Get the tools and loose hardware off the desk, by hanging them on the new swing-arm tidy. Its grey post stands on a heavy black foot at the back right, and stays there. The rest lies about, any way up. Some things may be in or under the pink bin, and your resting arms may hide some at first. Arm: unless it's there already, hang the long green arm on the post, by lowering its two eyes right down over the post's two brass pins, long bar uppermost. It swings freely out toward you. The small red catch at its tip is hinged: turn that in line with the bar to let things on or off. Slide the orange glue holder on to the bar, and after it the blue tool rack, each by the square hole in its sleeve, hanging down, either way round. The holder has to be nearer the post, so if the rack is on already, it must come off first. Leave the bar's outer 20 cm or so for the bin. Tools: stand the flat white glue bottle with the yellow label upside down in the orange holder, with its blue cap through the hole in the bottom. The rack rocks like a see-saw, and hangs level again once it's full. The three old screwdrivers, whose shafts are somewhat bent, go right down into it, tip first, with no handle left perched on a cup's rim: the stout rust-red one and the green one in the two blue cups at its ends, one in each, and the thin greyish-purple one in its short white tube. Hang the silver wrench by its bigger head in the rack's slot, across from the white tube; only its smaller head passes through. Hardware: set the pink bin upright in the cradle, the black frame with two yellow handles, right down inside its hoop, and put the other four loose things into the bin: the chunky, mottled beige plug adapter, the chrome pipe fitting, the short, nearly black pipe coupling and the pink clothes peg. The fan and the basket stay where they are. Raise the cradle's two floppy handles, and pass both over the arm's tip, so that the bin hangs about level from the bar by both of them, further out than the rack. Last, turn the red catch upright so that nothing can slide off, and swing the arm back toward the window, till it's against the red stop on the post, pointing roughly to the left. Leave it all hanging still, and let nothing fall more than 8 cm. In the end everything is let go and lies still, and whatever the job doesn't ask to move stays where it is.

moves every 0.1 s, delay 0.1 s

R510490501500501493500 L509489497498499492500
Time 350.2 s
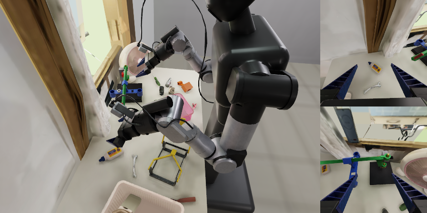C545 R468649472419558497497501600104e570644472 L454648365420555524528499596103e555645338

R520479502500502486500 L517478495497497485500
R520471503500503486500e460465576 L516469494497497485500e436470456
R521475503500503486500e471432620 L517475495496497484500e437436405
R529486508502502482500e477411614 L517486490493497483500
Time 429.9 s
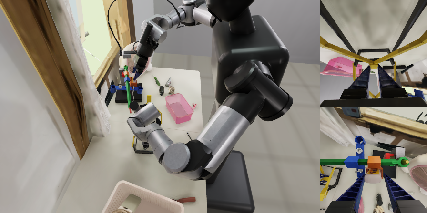C545 R463658469452587490479500598058e542583517 L488688409502584554400500502022e521616314

L499465490504500500500
L499468485503500500500
L499470483504500501500
L500473479504500501500
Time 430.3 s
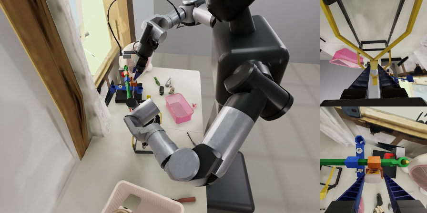C545 R463658469452587490479500598058e542583517 L487672403501581559400500502022e524610306

L500474477504500500500
L499477474504500500500
L499480472503500500500
L499484469503500500500
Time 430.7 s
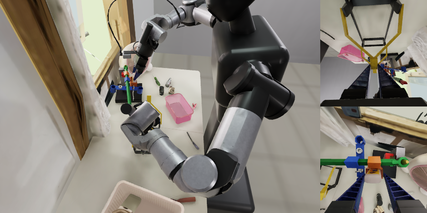C545 R463658469452587490479500598058e542583517 L487663393502577564400500502022e530604297

L499486468503500500500e520492484
L498491465503499500500e521495486
L498494464504499500500
L498498463503499499500
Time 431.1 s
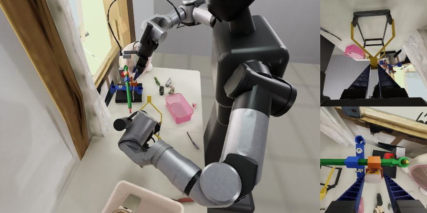C545 R463658469452587490479500598058e542583517 L487658381502573568400499503022e537600292

L498502463503499499500
L498505466503499500500
L498507471
L499506477501499499500
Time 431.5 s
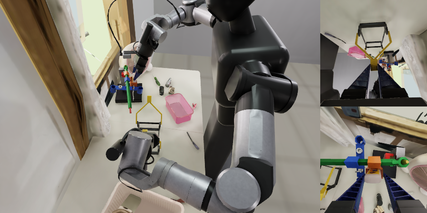C545 R463658469452587490479500598058e542583517 L487659367502570572400499503022e543599288

L499504487
L499504489501499499500
L499504490
L499505489501499500500
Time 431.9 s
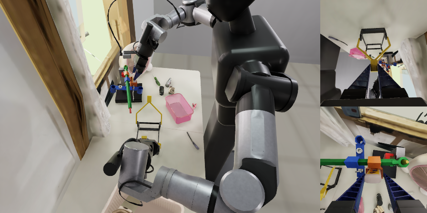C545 R463658469452587490479500598058e542583517 L486660362502569572400500503022e545599288

L500504492
L500504493501500500500
L500503494
L500503493
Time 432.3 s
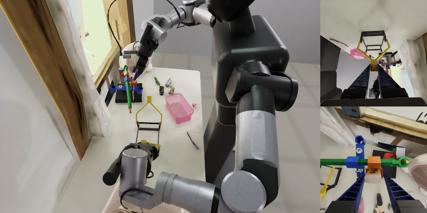C545 R463658469452587490479500598058e542583517 L486662359501568573400499503022e546600288

L500503494501500499500
L500502495
L499501497
hold
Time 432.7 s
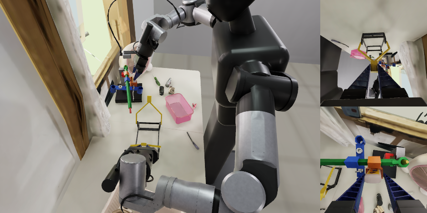C545 R463658469452587490479500598058e542583517 L486663357502567574400500503022e546601288

hold
hold
L500499500501500500518
L500499500501500500518
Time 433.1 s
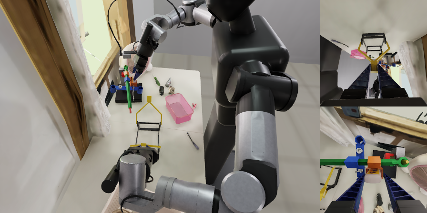C545 R463658469452587490479500598058e542583517 L486663357502567574400500503025e546601288

L500500500500500500510
hold
hold
hold
